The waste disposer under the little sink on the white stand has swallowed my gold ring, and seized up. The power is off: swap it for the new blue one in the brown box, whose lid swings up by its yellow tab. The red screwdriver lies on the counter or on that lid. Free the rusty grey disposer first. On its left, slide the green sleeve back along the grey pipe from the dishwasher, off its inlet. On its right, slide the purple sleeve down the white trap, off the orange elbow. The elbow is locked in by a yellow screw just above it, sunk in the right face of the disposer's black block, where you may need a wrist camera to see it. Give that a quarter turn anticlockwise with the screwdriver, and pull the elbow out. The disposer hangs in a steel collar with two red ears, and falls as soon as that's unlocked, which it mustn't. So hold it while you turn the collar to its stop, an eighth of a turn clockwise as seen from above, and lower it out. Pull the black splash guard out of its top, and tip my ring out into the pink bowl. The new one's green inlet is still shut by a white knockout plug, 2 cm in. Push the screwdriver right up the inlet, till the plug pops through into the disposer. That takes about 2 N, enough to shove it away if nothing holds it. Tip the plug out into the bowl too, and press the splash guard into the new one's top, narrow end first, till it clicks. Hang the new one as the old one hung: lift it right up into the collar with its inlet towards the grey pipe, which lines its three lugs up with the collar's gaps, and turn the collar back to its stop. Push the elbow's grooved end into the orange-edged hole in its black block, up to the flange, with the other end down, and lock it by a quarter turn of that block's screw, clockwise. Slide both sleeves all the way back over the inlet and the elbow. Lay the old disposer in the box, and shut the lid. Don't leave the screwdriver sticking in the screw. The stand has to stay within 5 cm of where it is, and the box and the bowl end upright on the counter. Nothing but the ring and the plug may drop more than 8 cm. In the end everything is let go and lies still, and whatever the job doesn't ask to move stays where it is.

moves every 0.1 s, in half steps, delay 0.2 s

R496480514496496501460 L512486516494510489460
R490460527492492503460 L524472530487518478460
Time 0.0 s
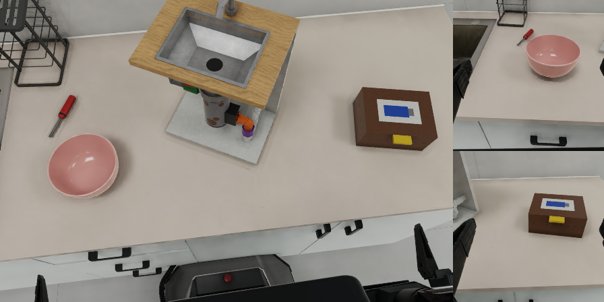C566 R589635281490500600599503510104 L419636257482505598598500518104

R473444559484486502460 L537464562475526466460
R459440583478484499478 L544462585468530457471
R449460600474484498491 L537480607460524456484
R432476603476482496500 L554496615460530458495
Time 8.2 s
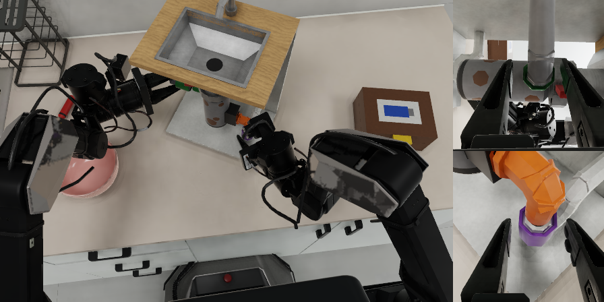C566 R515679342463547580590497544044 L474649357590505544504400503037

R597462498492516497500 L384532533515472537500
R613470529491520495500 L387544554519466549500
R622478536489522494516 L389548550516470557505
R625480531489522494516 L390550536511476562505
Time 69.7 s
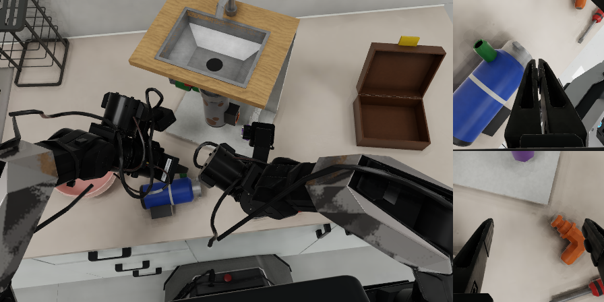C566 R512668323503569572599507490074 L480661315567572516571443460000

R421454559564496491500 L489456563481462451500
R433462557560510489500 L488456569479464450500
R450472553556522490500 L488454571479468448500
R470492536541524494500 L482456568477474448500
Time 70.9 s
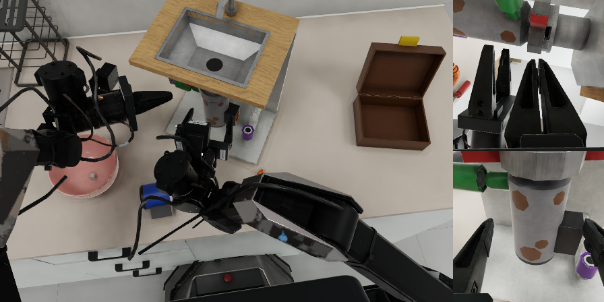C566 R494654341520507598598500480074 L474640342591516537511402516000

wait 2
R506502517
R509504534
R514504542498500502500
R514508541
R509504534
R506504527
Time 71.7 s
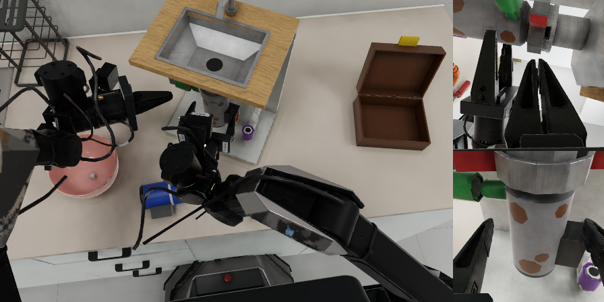C566 R495654347519507598598501481074 L474640342592516537511402516000

R506504517
R504504515
R502504516
R503504519
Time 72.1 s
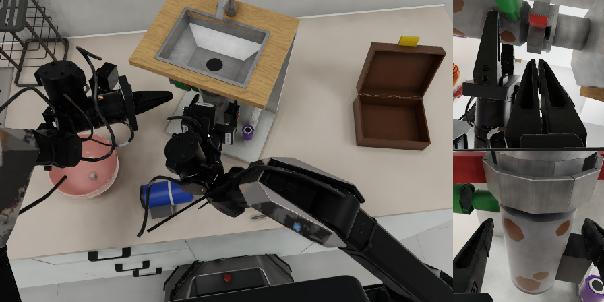C566 R496654350519507598598500481074 L474640342592516537511402516000

R505504519
R505504519
R504504513
R501504506
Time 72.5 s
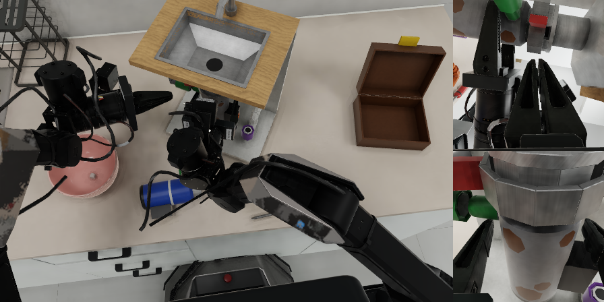C566 R497655353519507598598500481074 L474640342592516537511402516000

R499502504500500500471
R499502504500500500471
R500502502498500500484
R502502502498500500490
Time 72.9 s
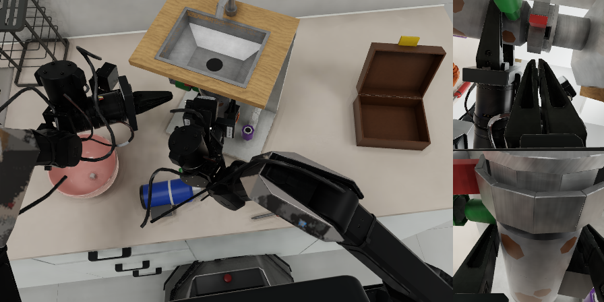C566 R497655353519507598598500481056 L474640342592516537511402516000

R502502502500500500490
R502500502500500500490
hold
hold
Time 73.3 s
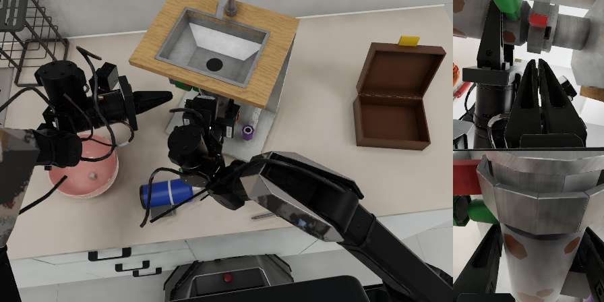C566 R497655353519507598598501480056 L474640342592516537511402516000

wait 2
L518502505
L531504511
L535506511500500498500
L521506507
L517506507
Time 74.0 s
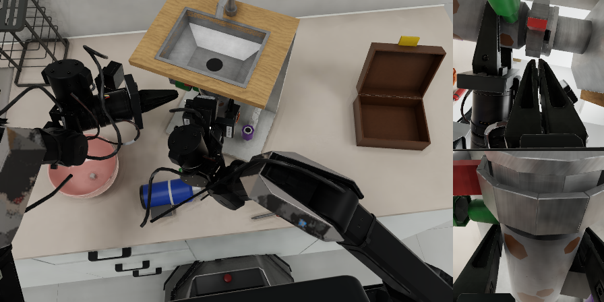C566 R497655354519507598598501481056 L478640344592515537510402516000

L515504506
L517502507
L515504506
L515504506
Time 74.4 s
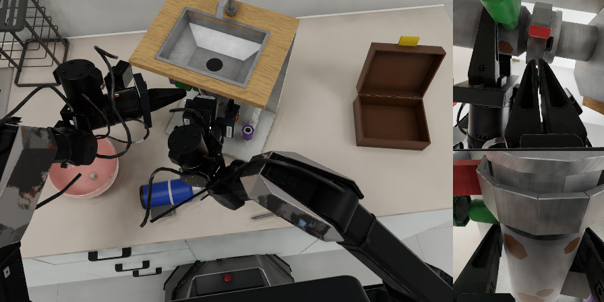C566 R497655354519508598598500481056 L481641345592515537510402516000

L515504506498500500500
L514502504
L508502503
hold
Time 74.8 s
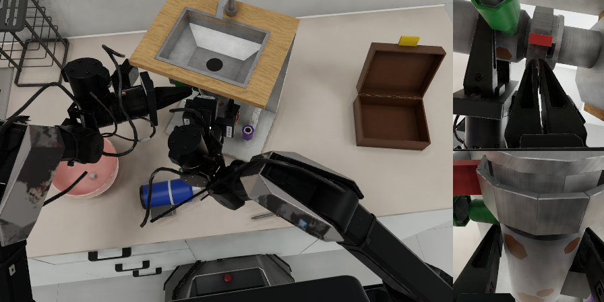C566 R497655354519508598598500481056 L483641346592515536509402516000

hold
hold
hold
hold
hold
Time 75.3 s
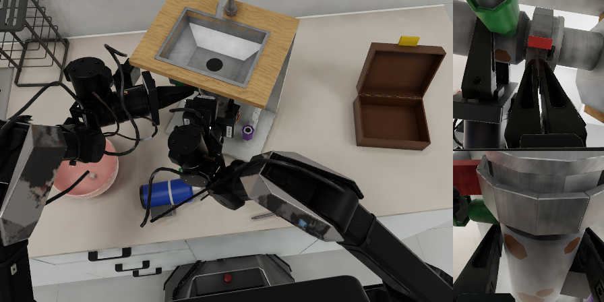C566 R497655354519508598598500481056 L484641346592515536509402516000

L499500506
L498500512
L498502512
L498502512
L500500514
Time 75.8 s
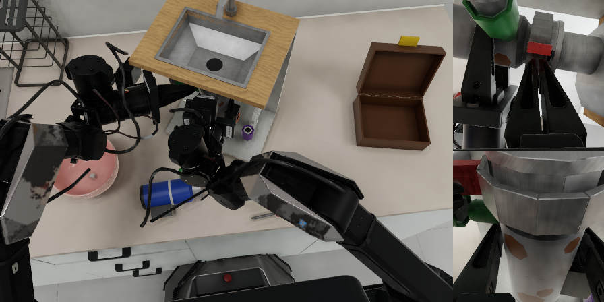C566 R497655354519508598598500481056 L484641347592515536509402516000

L498500514
L498500514
L498500516
L496500516
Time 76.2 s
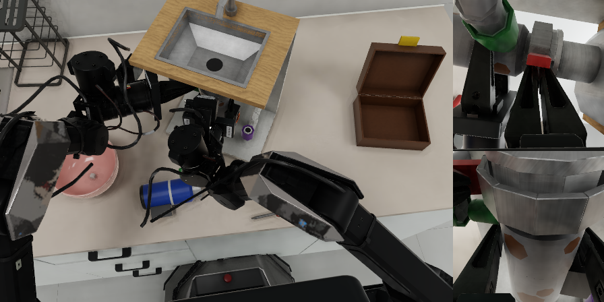C566 R497655354519508598598500481056 L484641350592515536509402517000

L498500514
L500500516
L500500514
L500500514
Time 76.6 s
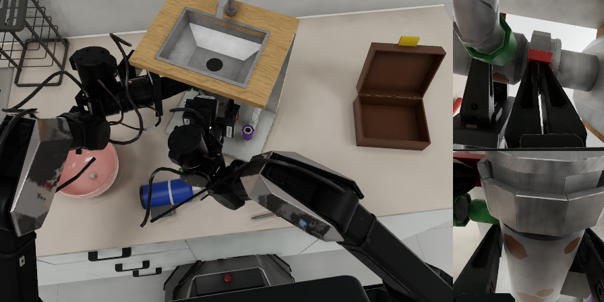C566 R497655354519508598598500481056 L485641352592515536509402517000

L502500514
L502500514
L504500515
L506500515
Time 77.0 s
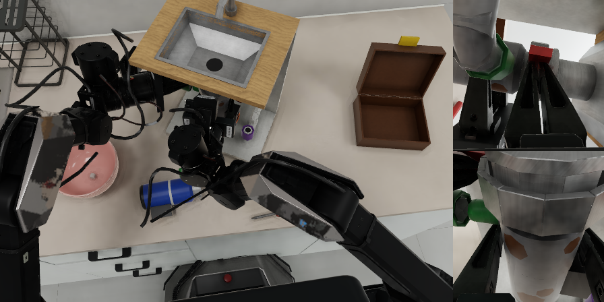C566 R497655354519508598598500481056 L485642355592515536509402517000

L506500511
L506500511
L508500511
L508500511
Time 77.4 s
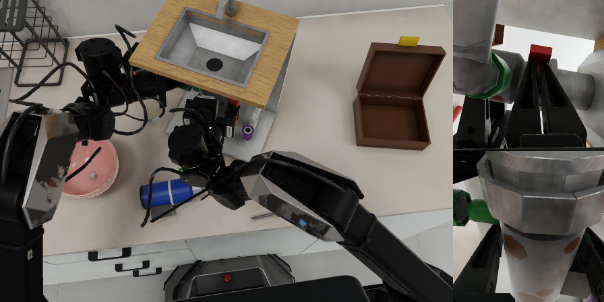C566 R497655354519508598598500481056 L486642357592515536509402517000

L509500509
L500500500
L500500500500500500500
R498496498
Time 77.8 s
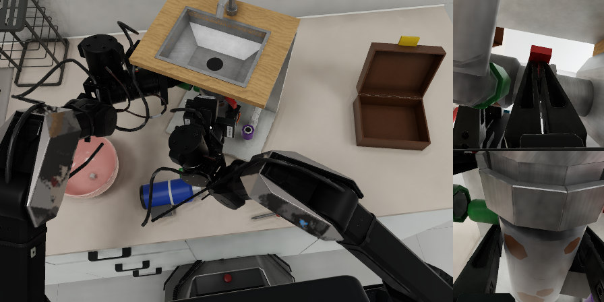C566 R497656354519508598598499481056 L487642358592515536509402517000

R498498498
R498498498
R498512498 L478494487
R499522496 L459490478504500499500
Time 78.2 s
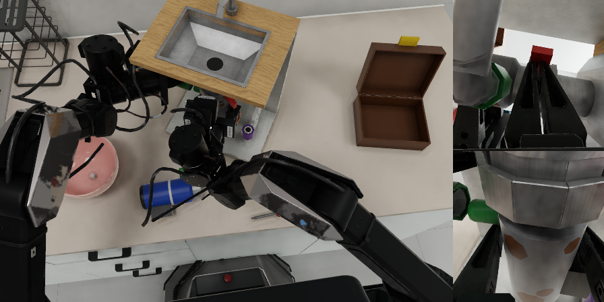C566 R497656354519508598598499481056 L487642358592515536509402517000

R501524496 L460490484
R498522498 L463488489
R494516497 L468492485
R494512497 L466494487
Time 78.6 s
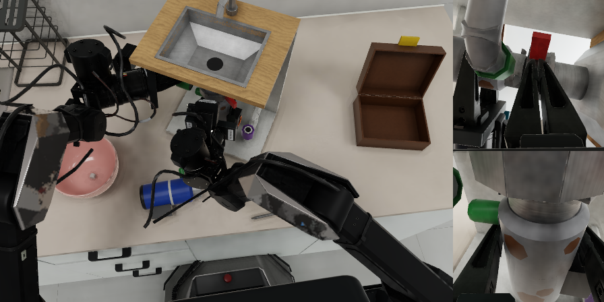C566 R498660354520508598598498480056 L481641355592515537509402517000

R494510497 L469492491
R494508497 L475494492
R494506497 L483496493
R493508495 L490498497
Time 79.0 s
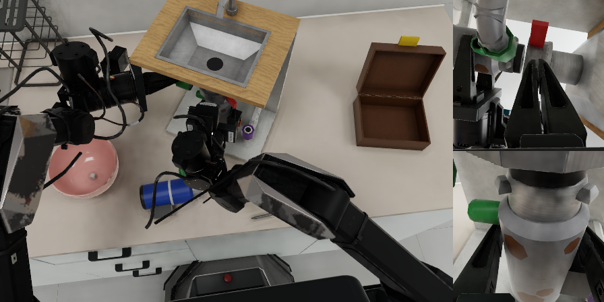C566 R498662354520508598598499480056 L476640353592514537509402517000

R493512495 L496498499
R493516495 L496498499
R493516495 L496498499
R493512495 L496498499
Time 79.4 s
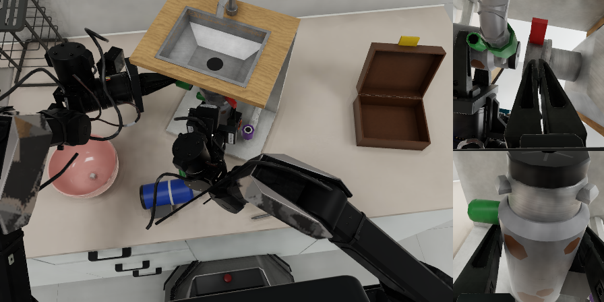C566 R498664354520508598598499480056 L475640353592515537509402517000

R493504495
R493500495
R493498495
R493498495
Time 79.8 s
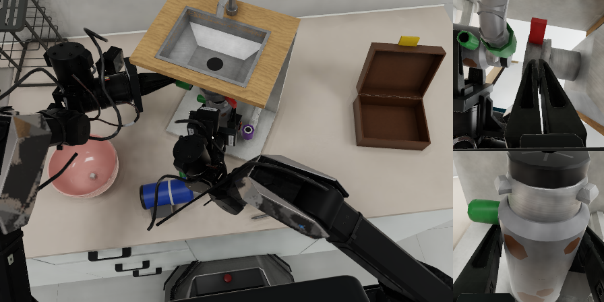C566 R498666354520508598598499480056 L475640353592514537509402516000

R493498495
R494498497
R494498497
R496498497
R496500499
hold
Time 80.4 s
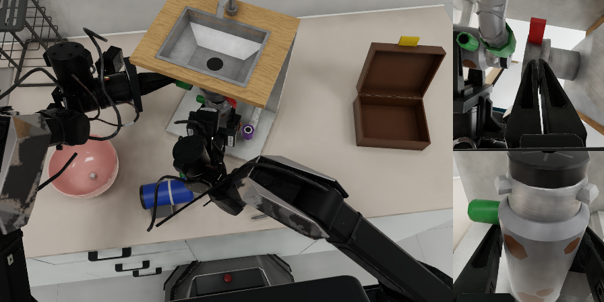C566 R497666354520508598598499480056 L475640353592514537509402516000

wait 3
R494498485 L497504477488502502500
R489498468 L493506452475504502500
R478496442 L495504422469506507540
R470492427 L498506405468504513540
R473482425495494481490 L503508395476504523540
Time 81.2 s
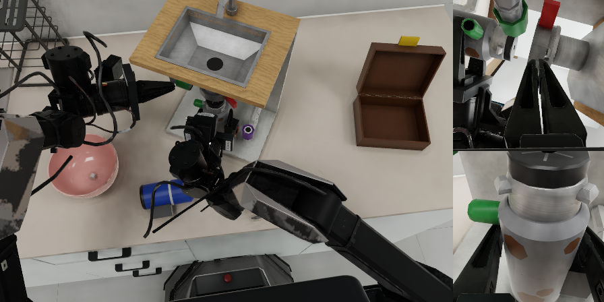C566 R495666348520508598598500480056 L474642344592522532513405529012

R478476428491490464490 L508510394487504530527
R495470449489488452490 L509508410494506527513
R505470466486484443490 L507508428498508524500
R514472474484484441490 L503506464500504514500
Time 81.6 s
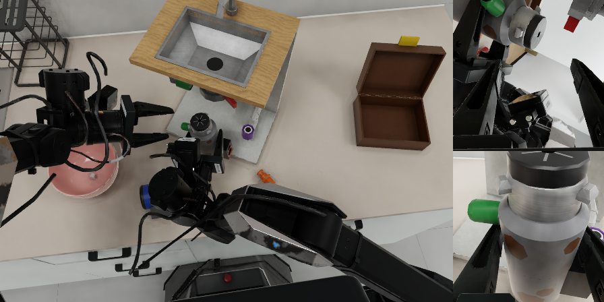C566 R490663334515510598596477487056 L474644325587541526530413538058

R518472472486484441490 L504502486
R519472470488482442490
R519476470488482442490
R523478469488482442490
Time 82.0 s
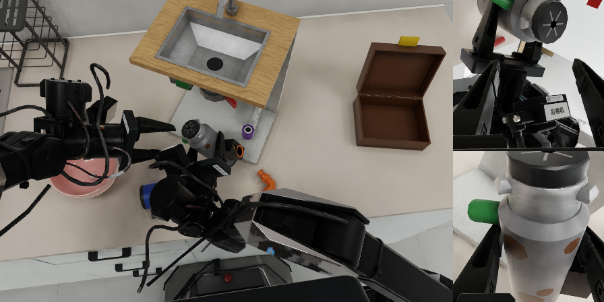C566 R493659329508515599578437503056 L474644320585547524536415538058

R525480469488480442490
R522482475493484452490
R521484481495488465490
R514492488497494481490
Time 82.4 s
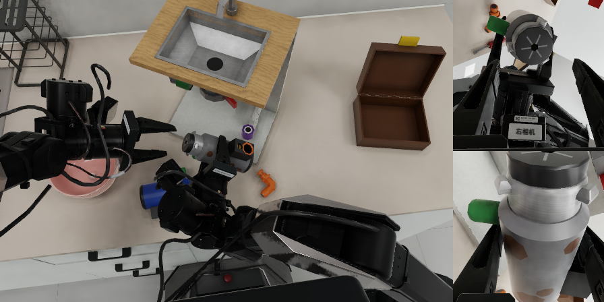C566 R497656324502520598545413517056 L474644320585547524536415538058

R507494495499500494490
R502498498
R502498500
R504498501
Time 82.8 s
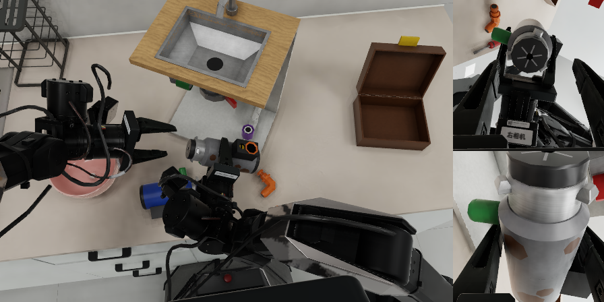C566 R498655322501522598538409520056 L474644320585547524536415538058

R504498501
R504498501
hold
hold
hold
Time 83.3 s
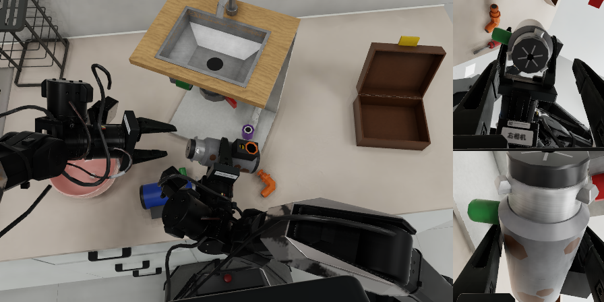C566 R498655322502522598537409519056 L474644320585547524536415538058

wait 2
L510508499498498500500
L522516501
L527518498498498498500
L525518496
L521514495
L517512496
